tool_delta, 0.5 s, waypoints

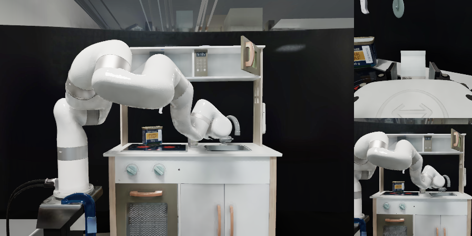R 73 114 1054, -29 17 94, 95 -1 30, 58. Camera 450, 0 4 100, 100 1 0

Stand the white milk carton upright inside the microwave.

R483500507500500500466
